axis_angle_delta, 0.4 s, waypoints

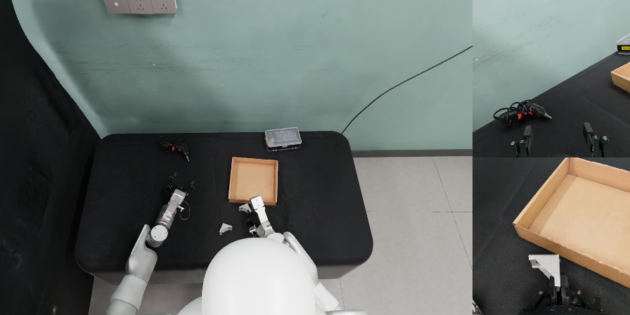R 464 -51 20, 74 30 -61, 38 -93 1, 6. L 579 224 96, 95 -30 -12, -32 -89 -33, 70. Camera -5 44 1288, 50 -3 -87, -3 -100 2

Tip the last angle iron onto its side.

right position: 0.0 0.2 0.0; rotation: 0.98 0.16 -0.12 0.1; gripper: 2.4
left gripper: 2.4
